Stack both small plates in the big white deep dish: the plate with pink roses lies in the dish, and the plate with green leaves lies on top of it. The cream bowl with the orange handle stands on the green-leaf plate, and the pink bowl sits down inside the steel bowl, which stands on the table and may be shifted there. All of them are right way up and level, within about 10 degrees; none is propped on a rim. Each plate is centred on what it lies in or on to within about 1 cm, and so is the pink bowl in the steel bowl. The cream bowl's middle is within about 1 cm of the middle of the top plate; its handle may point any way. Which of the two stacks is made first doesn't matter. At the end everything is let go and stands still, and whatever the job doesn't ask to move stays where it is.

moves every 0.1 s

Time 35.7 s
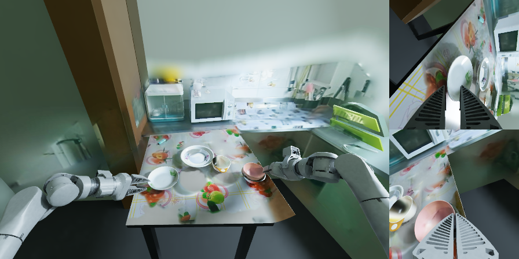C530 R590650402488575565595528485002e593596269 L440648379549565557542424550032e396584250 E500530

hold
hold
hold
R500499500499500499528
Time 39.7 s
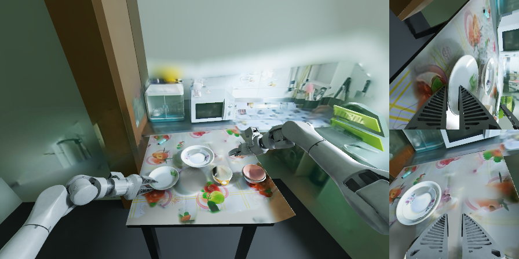C530 R552644428467575557594523523033e588577300 L447659387550565558542424549021e400586259 E500530

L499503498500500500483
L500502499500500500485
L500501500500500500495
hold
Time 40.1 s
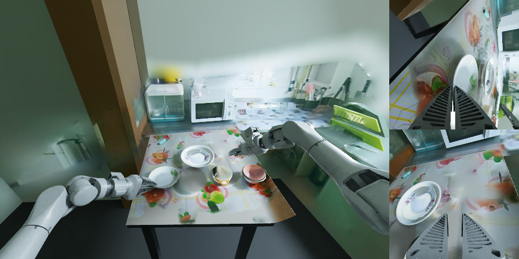C530 R552644428467575557594523523033e588577300 L447659387550564558542424549004e400586259 E500530

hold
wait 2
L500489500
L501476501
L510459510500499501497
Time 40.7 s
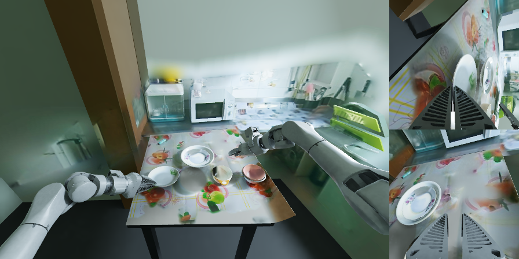C530 R552644428467575557594523523033e588577300 L447654387549566556543425551004e400587259 E500530

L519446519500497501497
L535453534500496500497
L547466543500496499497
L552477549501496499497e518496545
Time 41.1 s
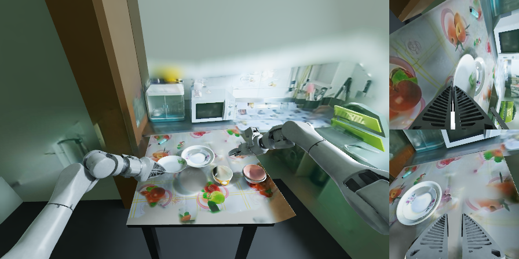C530 R552644428467575557594523523033e588577300 L462642398545569556542428555004e406588269 E500530

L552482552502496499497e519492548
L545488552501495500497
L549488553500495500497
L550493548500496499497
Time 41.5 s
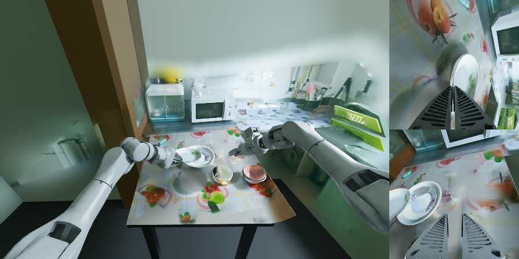C530 R552644428467575557594523523033e588577300 L481642416541571558541429558004e417585287 E500530

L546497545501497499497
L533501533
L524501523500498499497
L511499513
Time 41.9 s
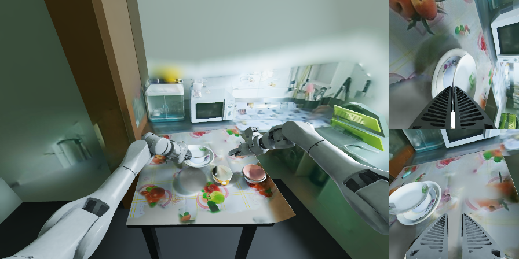C530 R552644428467575557594523523033e588577300 L493645426539571558539430559004e427581298 E500530

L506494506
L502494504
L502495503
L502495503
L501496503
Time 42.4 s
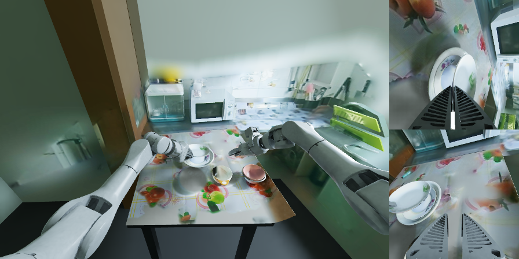C530 R552644428467575557594523523033e588577300 L493645427539571558539430560004e428580299 E500530

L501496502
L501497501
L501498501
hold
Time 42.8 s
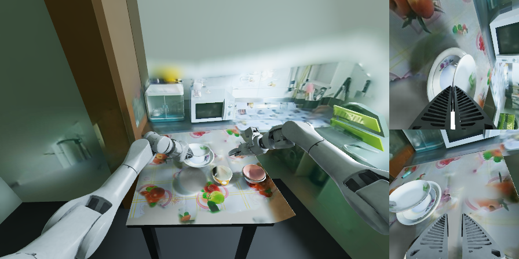C530 R552644428467575557594523523033e588577300 L494644428539571559539429559004e428580299 E500530

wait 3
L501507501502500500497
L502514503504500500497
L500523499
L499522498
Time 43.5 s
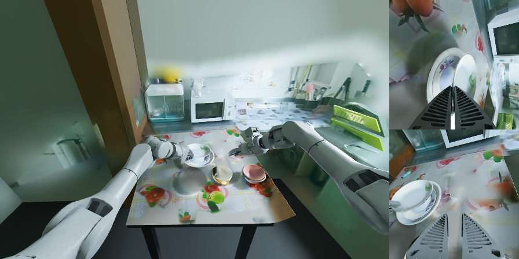C530 R552644428467575557594523523033e588577300 L494648429539568562538427556004e428581298 E500530

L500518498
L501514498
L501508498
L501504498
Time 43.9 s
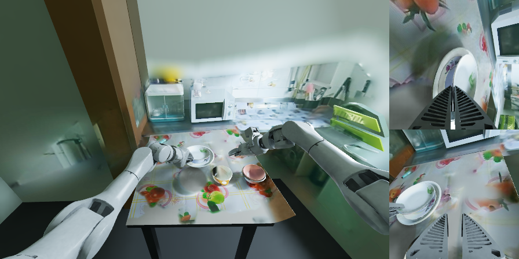C530 R552644428467575557594523523033e588577300 L494652429539568562538427557004e429581299 E500530

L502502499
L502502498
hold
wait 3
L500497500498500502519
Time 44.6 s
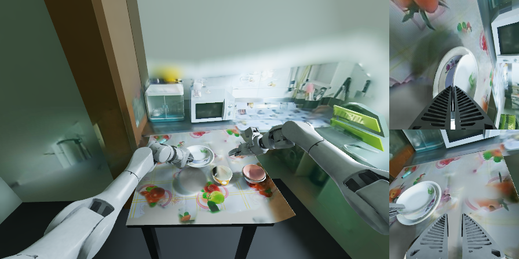C530 R552644428467575557594523523033e588577300 L494653428539569561539428557005e430581299 E500530

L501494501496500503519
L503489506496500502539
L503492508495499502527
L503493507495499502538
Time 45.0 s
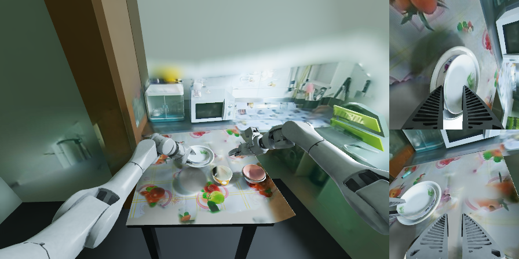C530 R552644428467575557594523523033e588577300 L495651430536575556542433562050e432577303 E500530

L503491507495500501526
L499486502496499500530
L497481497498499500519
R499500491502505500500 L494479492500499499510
